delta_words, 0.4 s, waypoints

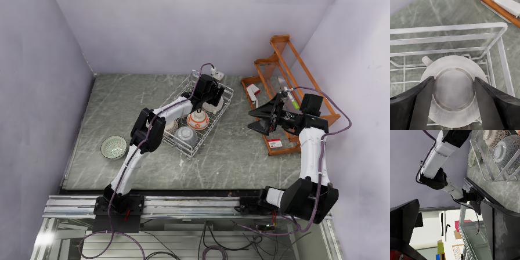R 237 640 440, -89 18 43, 23 97 7, 90. L 136 840 716, 55 45 71, 79 0 -61, 59. Camera 957, 4 86 52, 100 -4 0

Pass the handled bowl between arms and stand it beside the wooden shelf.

R right 0 open 1 L left 5 up 35 near 2 tipaway 2 tipright 1 close 41
